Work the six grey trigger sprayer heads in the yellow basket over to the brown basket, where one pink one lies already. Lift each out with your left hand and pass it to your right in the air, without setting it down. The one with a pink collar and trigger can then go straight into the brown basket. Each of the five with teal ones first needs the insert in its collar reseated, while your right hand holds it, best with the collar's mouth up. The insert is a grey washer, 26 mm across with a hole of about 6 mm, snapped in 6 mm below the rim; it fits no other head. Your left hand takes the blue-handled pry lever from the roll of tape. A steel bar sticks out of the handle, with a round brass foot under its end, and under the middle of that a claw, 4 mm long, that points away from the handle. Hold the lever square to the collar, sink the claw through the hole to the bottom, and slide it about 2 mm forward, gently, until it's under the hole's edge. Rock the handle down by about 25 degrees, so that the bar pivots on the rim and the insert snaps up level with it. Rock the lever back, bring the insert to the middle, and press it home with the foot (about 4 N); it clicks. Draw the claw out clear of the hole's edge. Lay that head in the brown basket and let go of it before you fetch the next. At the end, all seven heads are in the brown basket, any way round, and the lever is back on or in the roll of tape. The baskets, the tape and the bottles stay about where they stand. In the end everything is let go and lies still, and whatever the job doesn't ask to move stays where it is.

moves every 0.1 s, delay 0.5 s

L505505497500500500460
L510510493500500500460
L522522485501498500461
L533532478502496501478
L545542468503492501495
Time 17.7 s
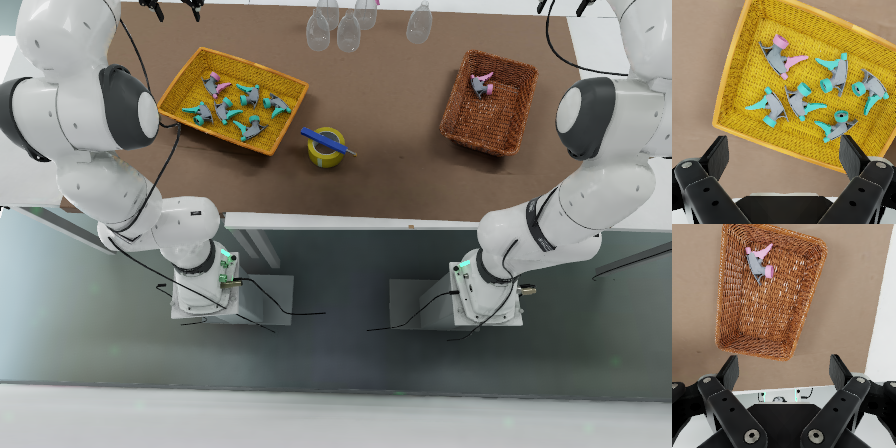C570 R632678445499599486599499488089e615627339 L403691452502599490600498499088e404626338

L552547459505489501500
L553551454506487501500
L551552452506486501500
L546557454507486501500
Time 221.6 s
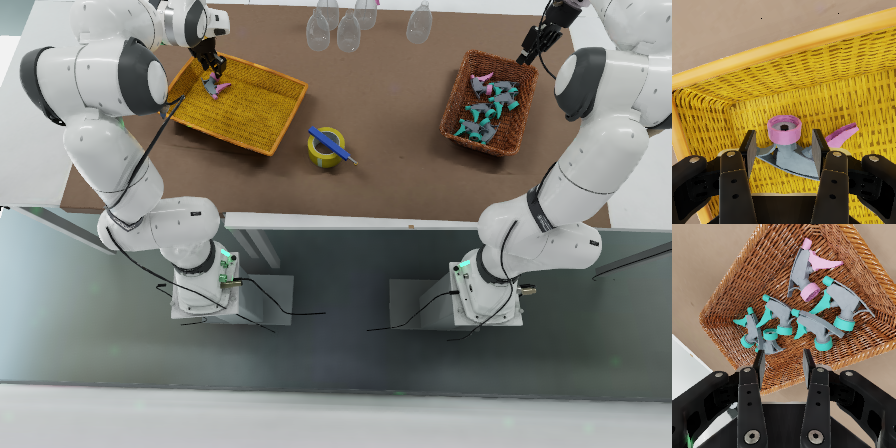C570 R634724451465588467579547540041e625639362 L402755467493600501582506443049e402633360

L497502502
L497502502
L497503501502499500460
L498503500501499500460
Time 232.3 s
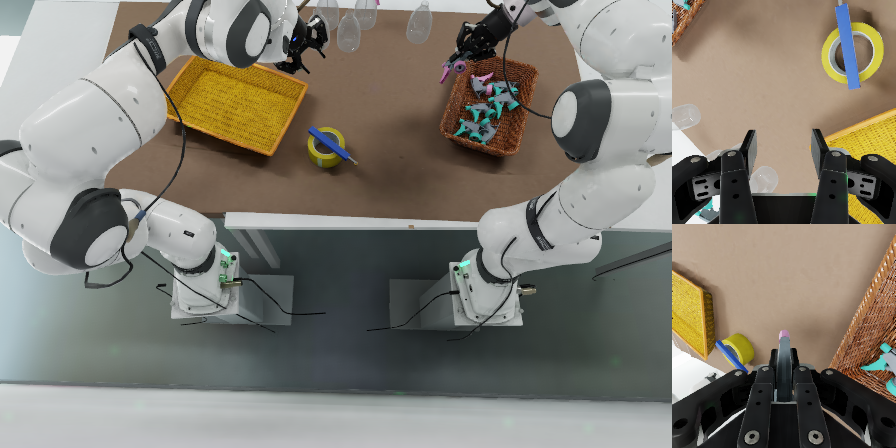C570 R584717446442581491581557484015e613627339 L488688419534591524425542448048e400627302

R515545505
R510532507
R507522508
R504511508
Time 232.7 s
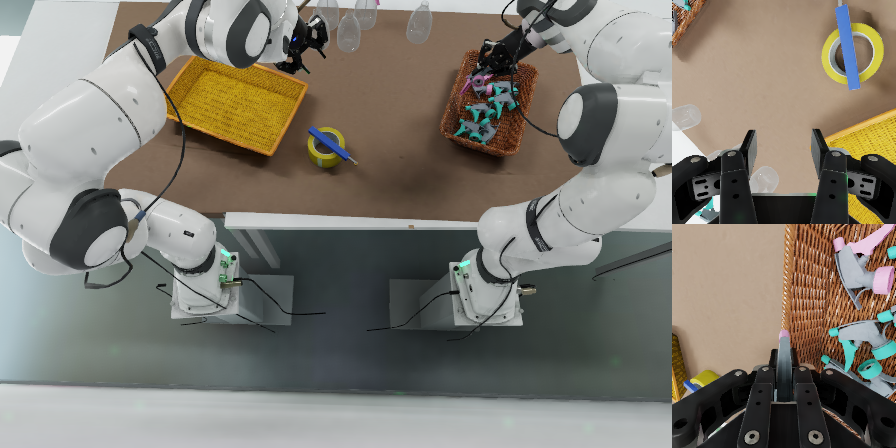C570 R603733446451587504583548471015e615626336 L488688419534591524425542449048e400627302

R501504508
R499499508501500501526
R499498508501500501526
R498498508501500501526
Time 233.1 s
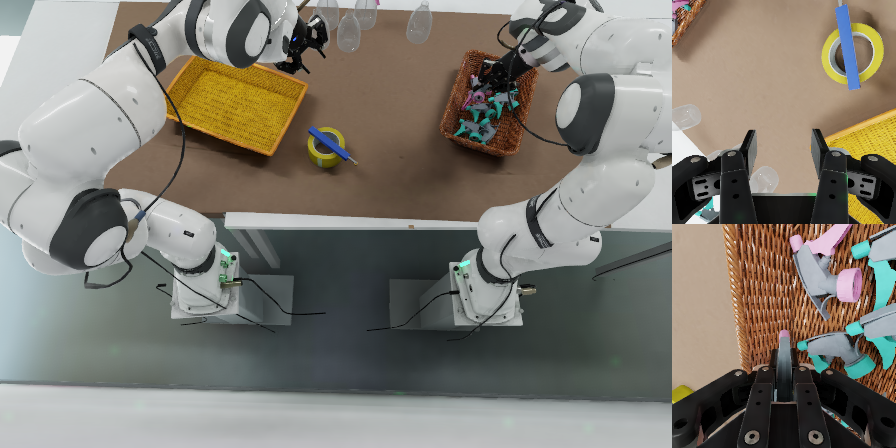C570 R608747445454589504584545469015e616628341 L488688419534591524425542448048e400627302

R498498508501500501516
R502492507
R506486506
R511470503
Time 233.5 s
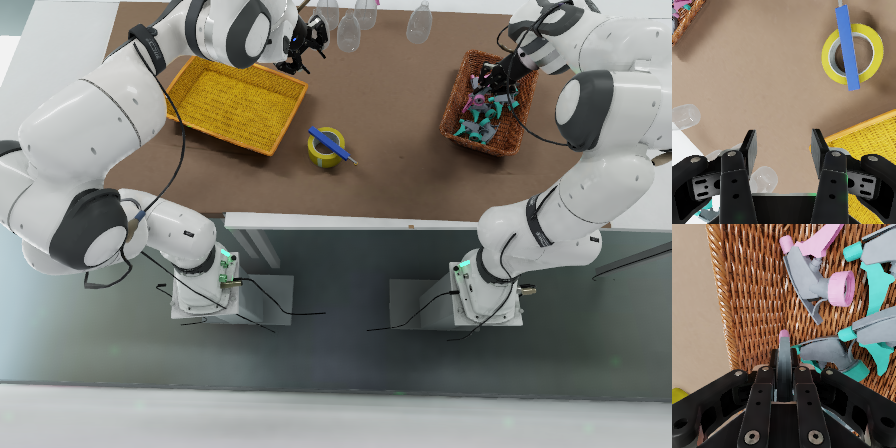C570 R609749445454589503584544469020e616628343 L488688419534591524425542448048e400627302

R515456499
R517443495
R518436492
R516442490497499498500
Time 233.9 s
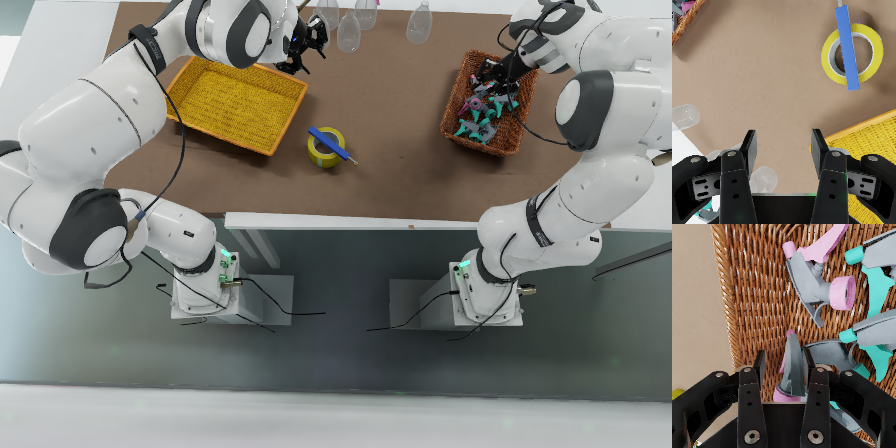C570 R609748446454589505584545469041e616628343 L488688419534591524425542448048e400627302

R513451489496500498500
R509471489496501497500
R506486490495501497500
R505497490495501497500
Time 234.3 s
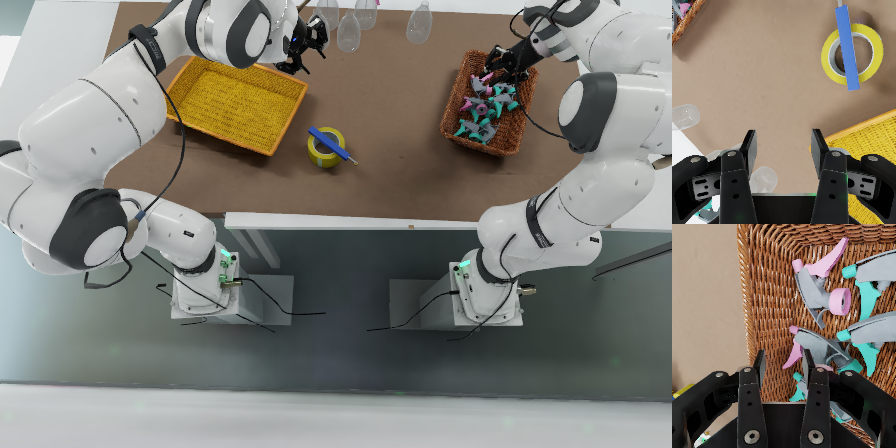C570 R613737449452587507583548471041e617628340 L488688419534591524425542448048e400627302

R504500490495501497500
R505501491495501497500
R505501491495501497500
R504499493496501498500
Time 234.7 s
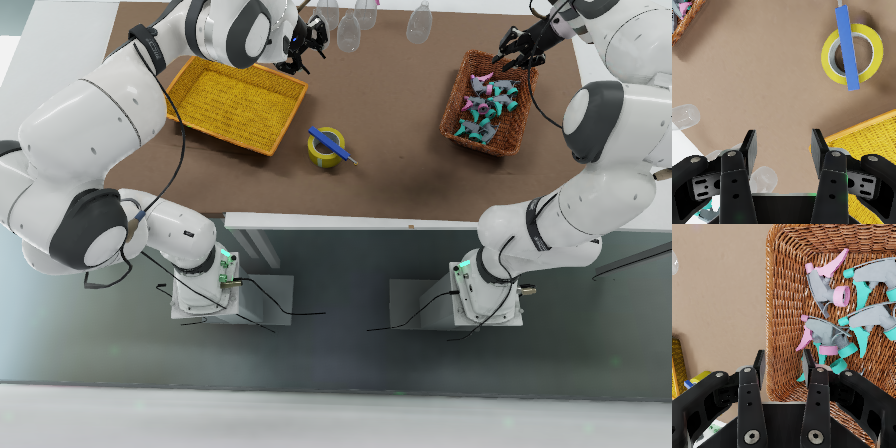C570 R615722449451587508583549473041e617626335 L488688419534591524425542448048e400627302

R502498496498501498500
R501498498
R500498499
R499498498
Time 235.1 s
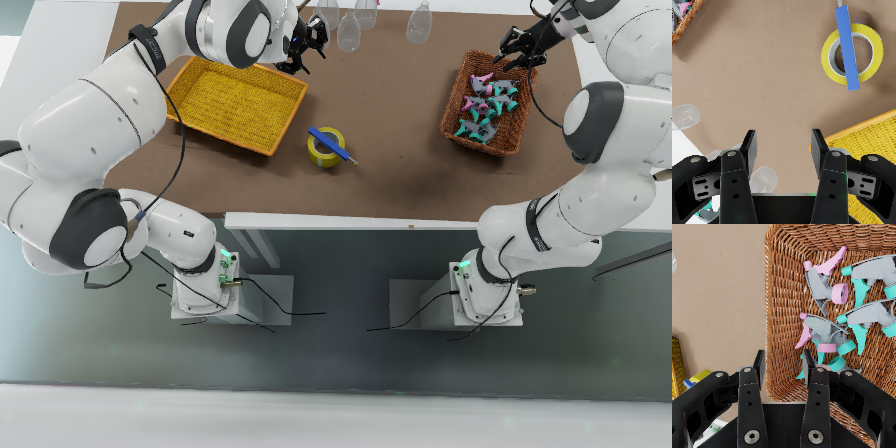C570 R616722448452587506583548472041e616626334 L488688419534591524425542448048e400627302

R499499499
hold
hold
hold
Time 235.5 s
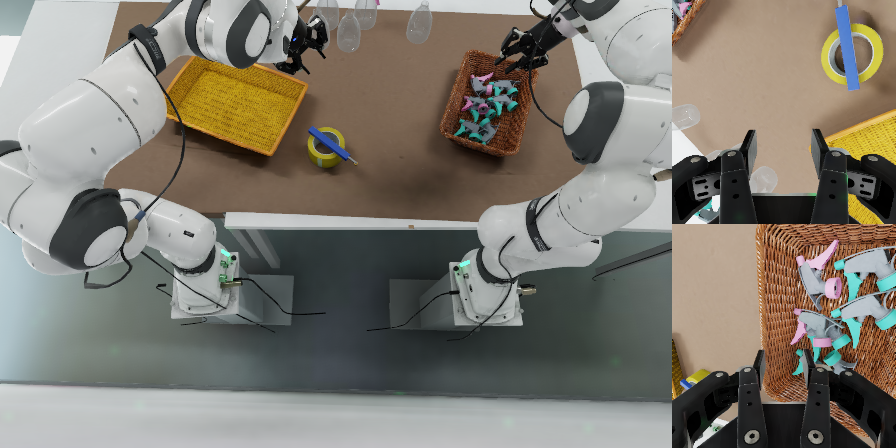C570 R617723447453588504584546470041e616626334 L488688419534591524425542448048e400627302

hold
hold
hold
hold
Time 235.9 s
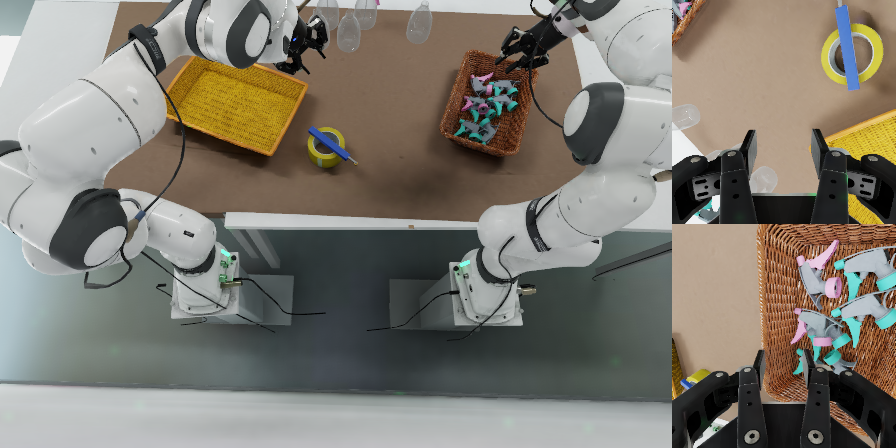C570 R617722447454588504584545470041e616626334 L488688419534591524425542448048e400627302

hold
hold
hold
hold
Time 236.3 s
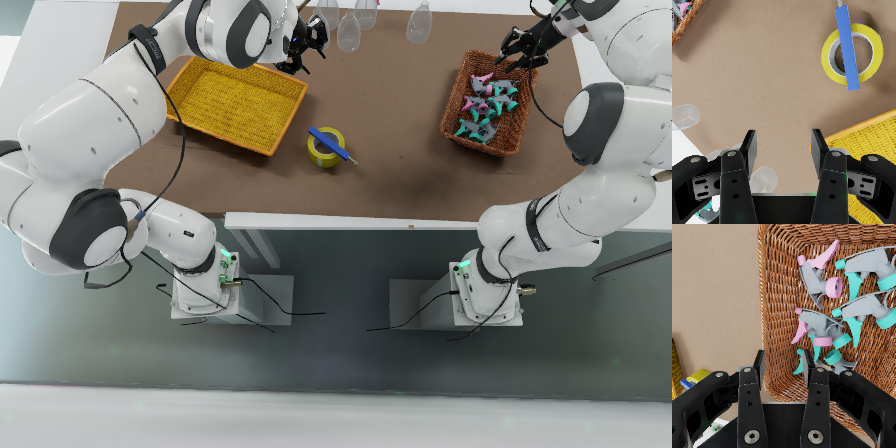C570 R616722447454588504584545470041e616626334 L488688419534591524425542448048e400627302

hold
hold
hold
hold
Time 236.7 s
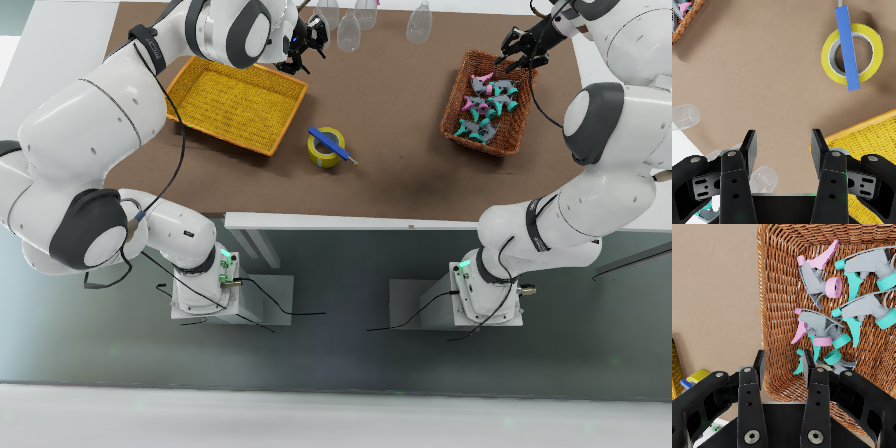C570 R617722447454588504584545470041e616626334 L488688419534591524425542448048e400627302

hold
hold
hold
hold
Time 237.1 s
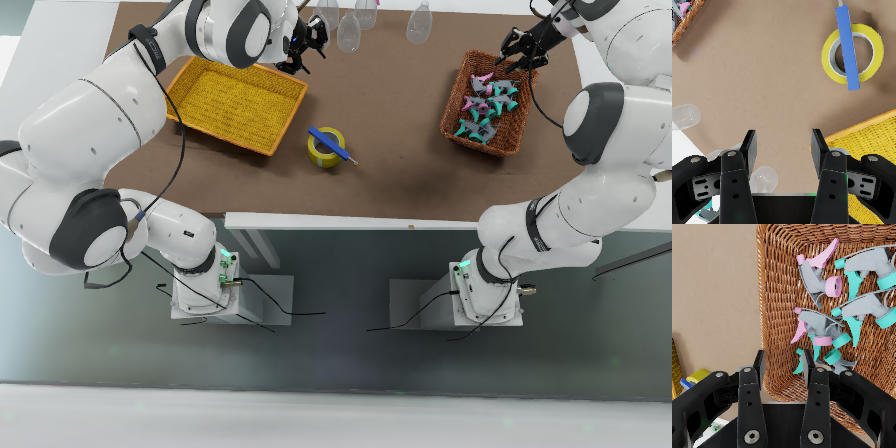C570 R616722446454588504584545470041e616626334 L488688419534591524425542448048e400627302

done
